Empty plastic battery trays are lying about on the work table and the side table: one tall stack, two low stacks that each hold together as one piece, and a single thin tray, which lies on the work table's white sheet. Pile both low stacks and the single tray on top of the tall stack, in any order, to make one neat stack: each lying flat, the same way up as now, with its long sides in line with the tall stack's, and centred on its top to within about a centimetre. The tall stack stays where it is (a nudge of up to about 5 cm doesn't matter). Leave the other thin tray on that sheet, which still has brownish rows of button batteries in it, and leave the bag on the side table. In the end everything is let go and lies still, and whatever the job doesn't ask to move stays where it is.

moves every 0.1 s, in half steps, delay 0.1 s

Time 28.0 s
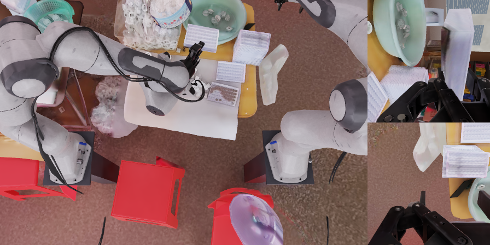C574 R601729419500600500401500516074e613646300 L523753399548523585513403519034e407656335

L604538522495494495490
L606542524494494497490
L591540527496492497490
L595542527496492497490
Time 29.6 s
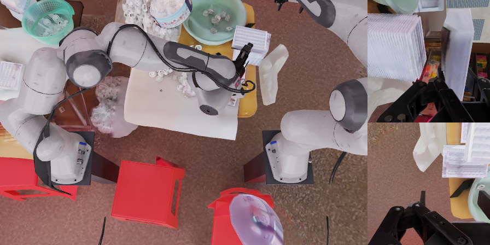C574 R601729419500600500401500516074e613646300 L571757400550523583512403519034e434685350

L540562532498490502490
L532564533498490502490
L526566534498490502490
L520564533498492502490
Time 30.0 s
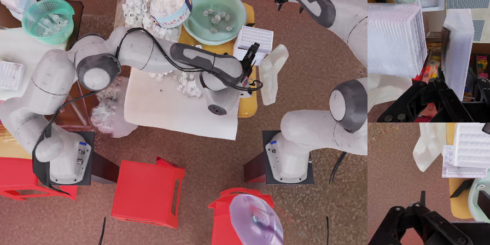C574 R601729419500600500401500516074e613646300 L577759401549523584512403519034e438692350

L516566530498492502490
L512566530498492502490
L512566530498494502490
L510566530498494500490
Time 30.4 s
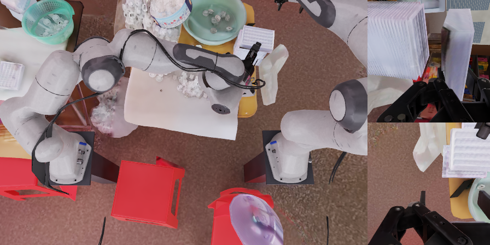C574 R601729419500600500401500516074e613646301 L579761403548523585512403520034e440695350

L508568529
L507562525
L505558521
L506552517
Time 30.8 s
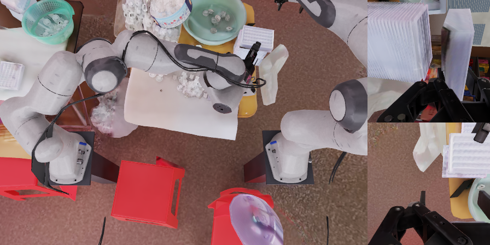C574 R601729419500600500401500516074e613646301 L579763405547523585511403520034e441697350

L506550515
L506550515
L504550517
L504552517
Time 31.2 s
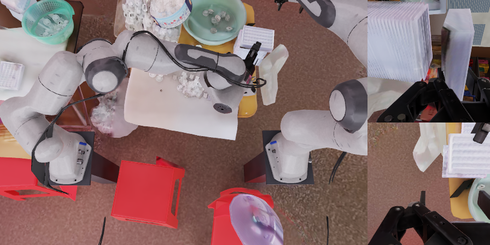C574 R601729419500600500401500516074e613646301 L579763405547523585511403520034e442698350

L504552517
L504552517
L504552517
L504550517
L502546514
L503534508
L503520506
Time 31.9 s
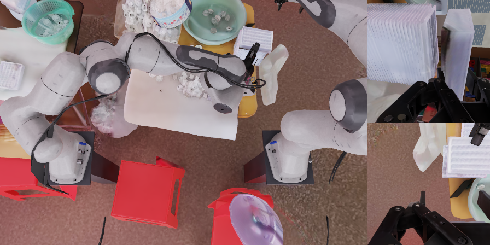C574 R601729419500600500401500516074e613646301 L579768406546524585512403520034e443700350

L503512505
L501510504
L501512504
L499512504
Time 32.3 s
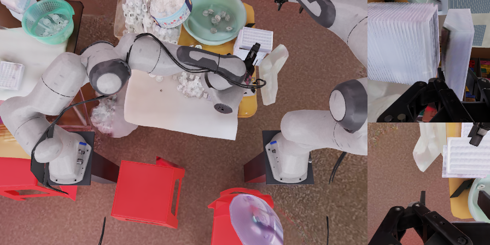C574 R601729419500600500401500516074e613646301 L580768406546524585512403520034e443701350

L499514504
L499514504
L499514504
L499514504
L499514504
L499512504
L500510502
L500504502
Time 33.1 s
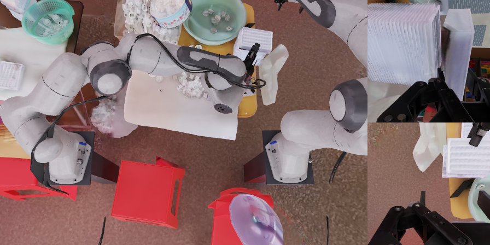C574 R601729419500600500401500516074e613646301 L580769407546524586512403520034e443701350

L500500500
hold
hold
hold
hold
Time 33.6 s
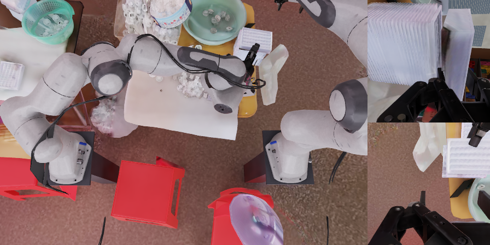C574 R601729419500600500401500516074e613646301 L580770407546524586511403521034e443702350

L497504504
L497508510502500500490
L495514509
L495518509
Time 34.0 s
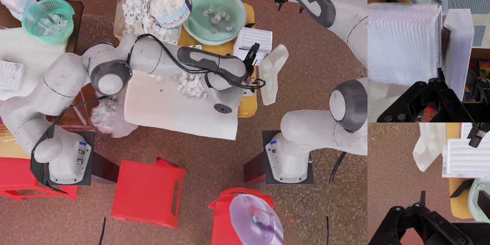C574 R601729419500600500401500516074e613646301 L579770408546523586511403520034e443702350

L497522506
L500522502
L502516500
L502510500
